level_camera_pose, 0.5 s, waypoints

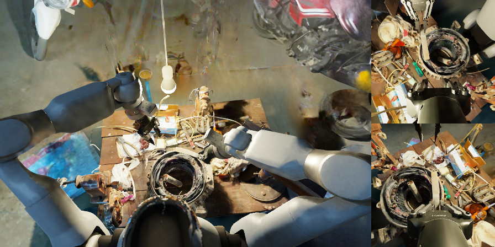R 66 964 348, -39 90 19, 44 0 90, 14. L -106 918 399, 27 95 -18, -50 -2 -87, 40. Camera 1217, 1 89 46, 100 -2 0
R517741337461590519544500590014 L474729350527595482450498413040

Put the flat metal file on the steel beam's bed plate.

R542728329462590522549500587000 L453724348525595483445499416040
